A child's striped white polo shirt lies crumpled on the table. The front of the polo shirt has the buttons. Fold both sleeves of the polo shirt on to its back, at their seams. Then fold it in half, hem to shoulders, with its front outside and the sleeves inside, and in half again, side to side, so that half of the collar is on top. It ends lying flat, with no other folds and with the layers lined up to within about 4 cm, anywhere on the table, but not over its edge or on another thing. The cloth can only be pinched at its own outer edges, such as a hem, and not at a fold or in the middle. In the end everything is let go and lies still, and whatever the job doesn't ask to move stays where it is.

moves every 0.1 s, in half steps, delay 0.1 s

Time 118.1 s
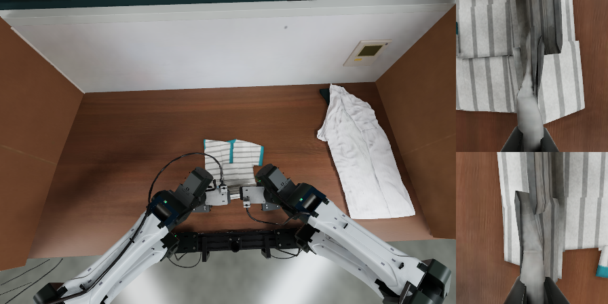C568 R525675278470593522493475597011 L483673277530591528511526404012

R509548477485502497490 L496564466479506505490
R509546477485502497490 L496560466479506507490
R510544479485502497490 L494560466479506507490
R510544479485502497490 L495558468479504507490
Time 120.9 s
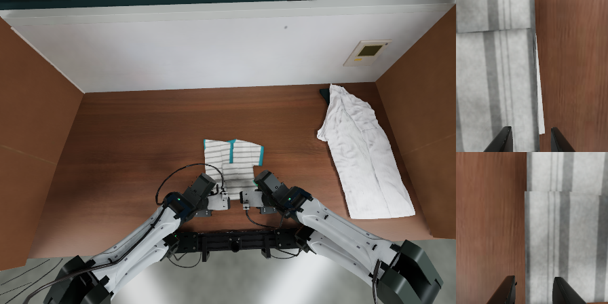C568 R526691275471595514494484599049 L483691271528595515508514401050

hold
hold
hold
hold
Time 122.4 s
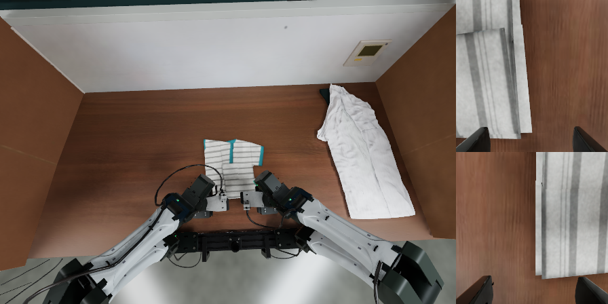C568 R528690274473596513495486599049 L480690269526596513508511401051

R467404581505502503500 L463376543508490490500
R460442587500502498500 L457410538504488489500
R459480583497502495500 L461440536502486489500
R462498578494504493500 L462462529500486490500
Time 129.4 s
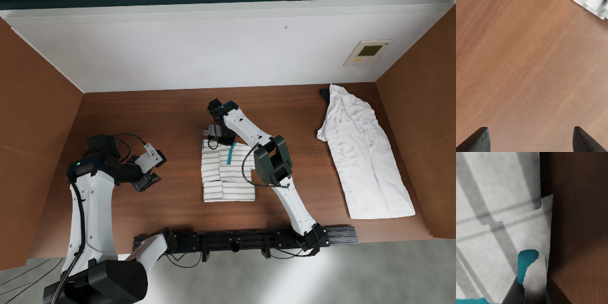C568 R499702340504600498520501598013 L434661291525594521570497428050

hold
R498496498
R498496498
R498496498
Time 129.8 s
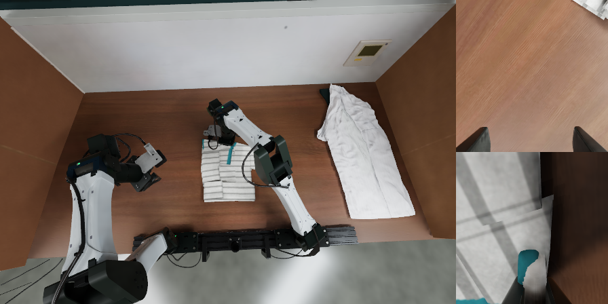C568 R499702340504600498520501598012 L434661291525594521570497428050

R498496498
R498496498
hold
hold
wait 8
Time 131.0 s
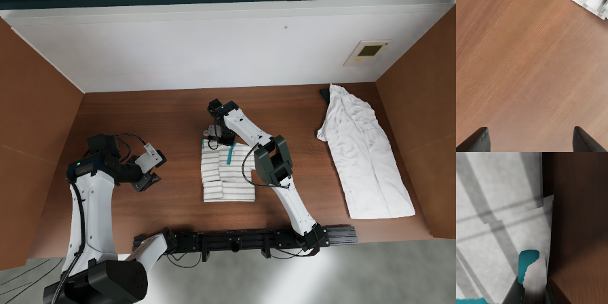C568 R499702340504600498520501598012 L434662291525594521570497428050

R502468500504500499490
R508438500506500499490
R512412506510498500490
R509416510515498501490
R508408519521496501490 L500498500
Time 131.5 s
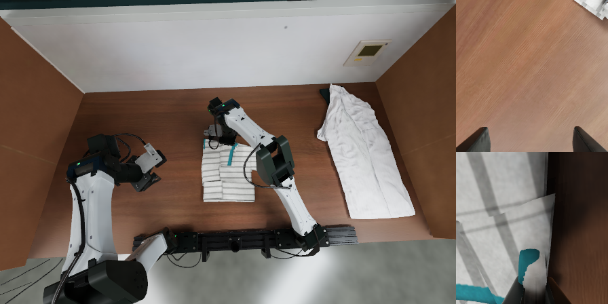C568 R500696339504600497520502598012 L434662291525594521570497428050

R514402517520494499490 L500496502502500498500
R524396515521494495490 L503496503
R520418516520494496490 L501496504
R522412524525494494490 L503494505503498497500
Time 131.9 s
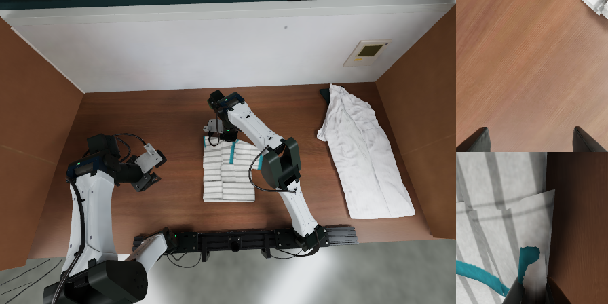C568 R501683338502600503517497598012 L434661291525594521570497428050

R526404523527492494490 L506492509505498497500
R532390524531492493490 L509490510507498494500
R528404522527492494490 L508490508505500495500
R532404522529492493490 L511486512509500494500
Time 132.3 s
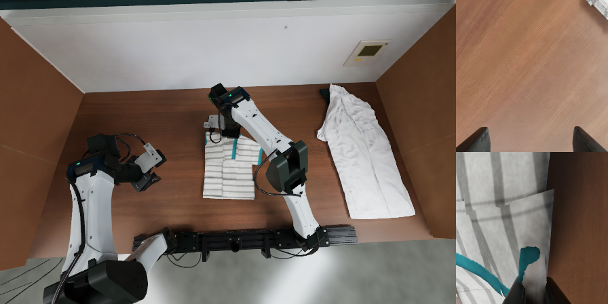C568 R503671339501599512513488598012 L434661292526594522571497429050

R534404523529492491490 L514484515511500493500
R539394520531490491490 L514484517511500493500
R535410521529492491490 L514484515511500493500
R536402525533492491490 L515478521515500493500
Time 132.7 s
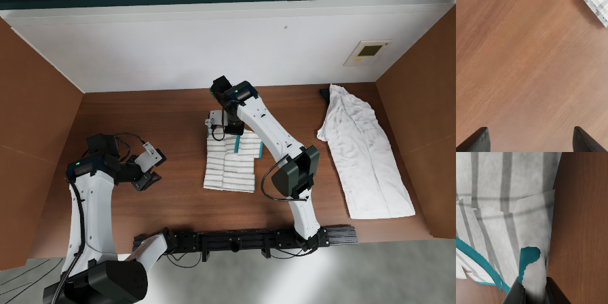C568 R505662339502598519509481598012 L434661292527594523571497430050

R542400523532492487490 L518474527519498492500
R547392526535490484490 L521468530521498491500
R539408526532492487490 L519472522517500492500
R541400528536492486490 L524468525518500490500
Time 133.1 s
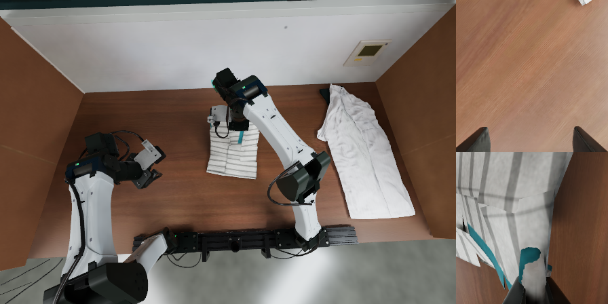C568 R509650341503595531501469595012 L435658295529591528573498431050

R545394527539490483490 L528464533524500488500
R545396527539490483490 L530462534524500488500
R549386528543490480490 L535458535526500486500
R550382532546488477490 L538454541527500484500
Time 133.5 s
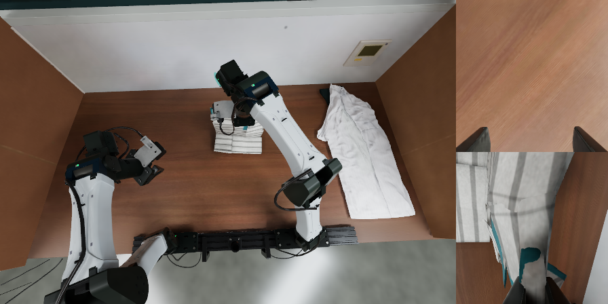C568 R512640342505591541494459591012 L437655299531588536574502432050

R546400531540492479490 L534458533525500484500
R548396530541492474490 L538456532525500482500
R550392530543490472490 L539452536527500482500
R547398528539492475490 L538460530523500483500
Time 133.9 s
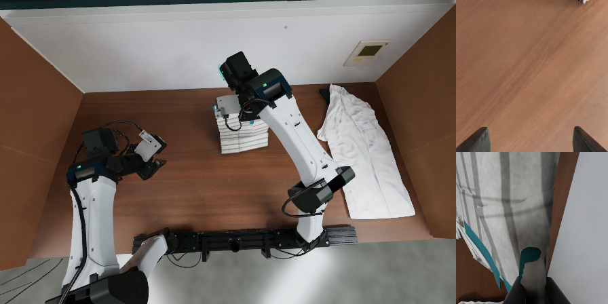C568 R515629345508583555483447583012 L440650305535581547575506434050

R553390525540492477490 L539460526522500481500
R555386526542494476490 L541460528522500481500
R552394523538496477490 L540466524520500481500
R552396521538496477490 L542472521518500480500
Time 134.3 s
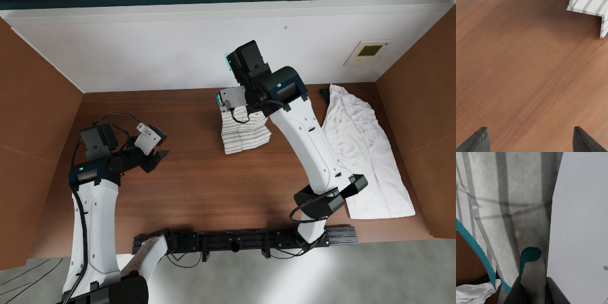C568 R519616348508572569472435571012 L444643311538572558576511437050

R551394525541496481490 L542476521518500480500
R550404523537498481490 L540482515514500480500
R553408519535498482490 L540484515512500481500
R550408523536498486490 L541482517514500480500
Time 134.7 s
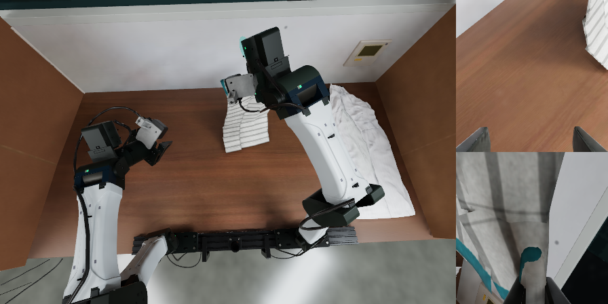C568 R522601352506556583466423555012 L448638317541561568578515440050

R546418522532500489490 L538486514512502481500
R543416519533500491490 L538486512512502481500
R537414520533496492490 L537484516514502482500
R535420519532496495490 L536486512513502483500
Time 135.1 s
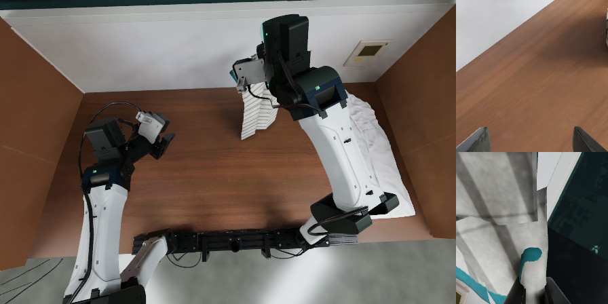C568 R527587358503537593463414536011 L452632323544549576580517443050

R533418519532496495490 L536488512511500483500
R531418518532496497490 L536488512511500483500
R528422516530496497490 L534488513511500483500
R524444507520498498490 L522502505504500489500
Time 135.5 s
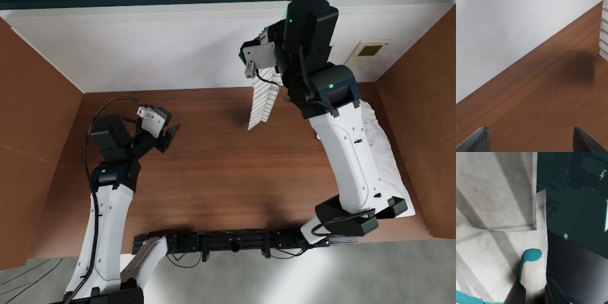C568 R531577362500522598463409521011 L456627327547539580581517444050

R521450503516498496490 L517506504502498491500
R520448506518498500490 L515506505503498493500
R522438505521500501490 L516508507503498493500
R522442505519502502490 L513510505503498493500
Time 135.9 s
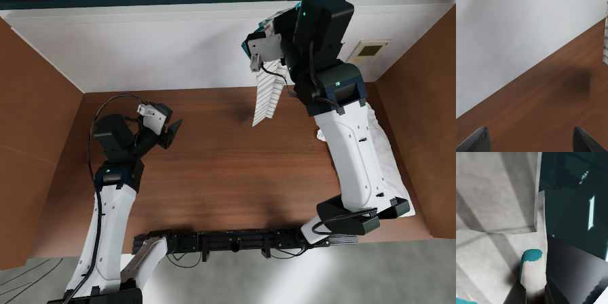C568 R532571364497515599462408512011 L458624329548532582582516446050

R519446502516502500490 L513514505
R519446504519502502490 L511518504499500496500
R518452506517502502490 L511518504
R518458506515504503490 L511520504499500496500
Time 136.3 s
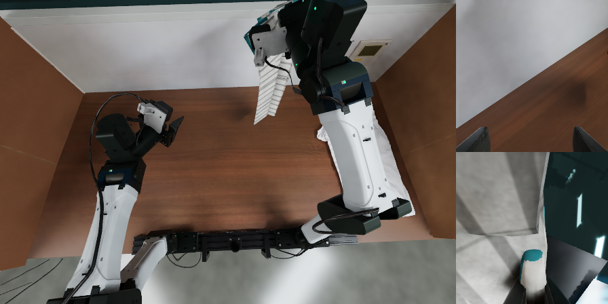C568 R533567364495509599462408507011 L459622330548528583583516447050

R518460506513504501490 L512520506
R515462505513504501490 L509524504
R515466505511504502490 L509526502
R514476507509506502490 L507522503
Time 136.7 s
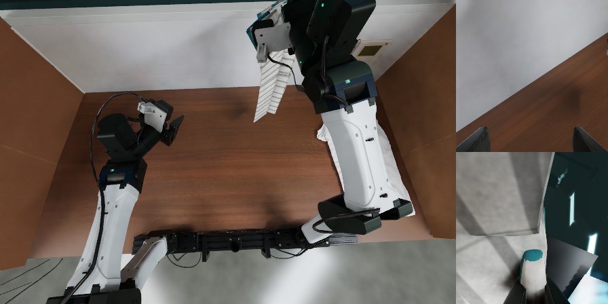C568 R534565364493506600462408503011 L459622330548527584583516447050

R513476505509506502490 L507522503
R513478505507506503490 L506522501
R513482505506506501490 L506522501
R512484506504506501490 L506520501
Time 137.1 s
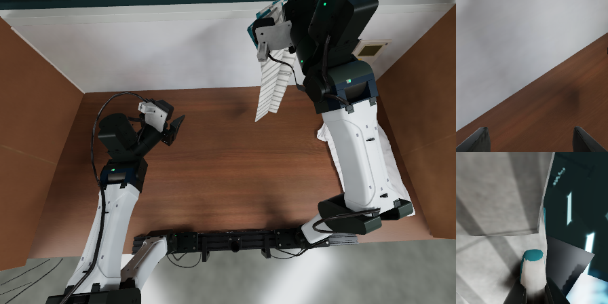C568 R534563364493504600463407501011 L460622331548527583583515447050

R508494506502506500490 L504514501
R504498507 L502506500
R503504505
R505504503
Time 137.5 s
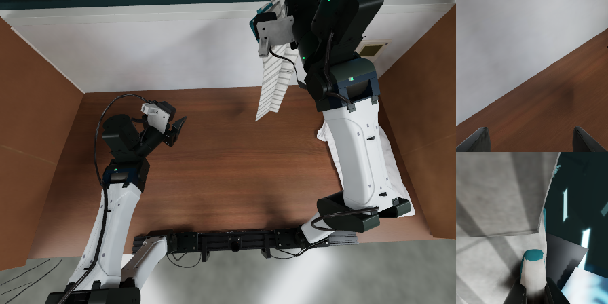C568 R535561365494502600463407499011 L460624331548528583583515447050

R504504501
hold
hold
hold
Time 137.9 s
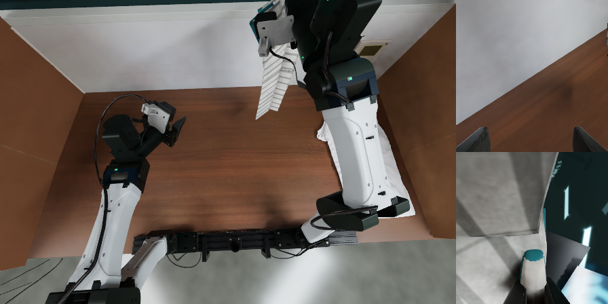C568 R535561365495502600463407500011 L460625331548529583583514447050

hold
hold
hold
hold
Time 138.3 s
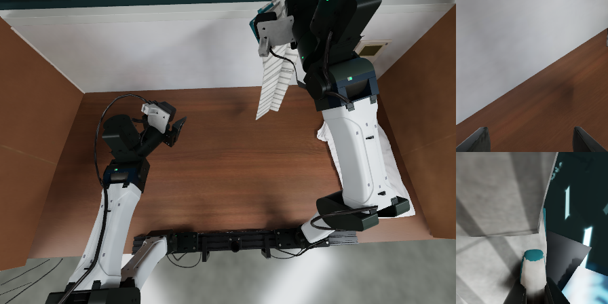C568 R535561365496502600463407500011 L460625331548529583583514447050

hold
hold
hold
hold
